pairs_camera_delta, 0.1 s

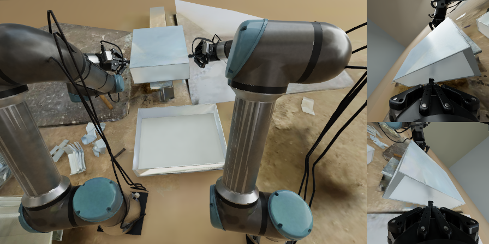R 41 -330 949, -71 -11 69, 5 -99 -12, 0. L -272 -300 943, 63 -24 74, 23 97 12, 0. Camera 766, -3 -58 -81

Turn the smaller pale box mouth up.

R: position x=+0 y=+4 z=+4 rotation rx=-0.2 ry=+0.0 rz=-0.1 grip=+1 | L: position x=+1 y=+3 z=+5 rotation rx=-0.3 ry=+0.1 rz=-0.1 grip=+1
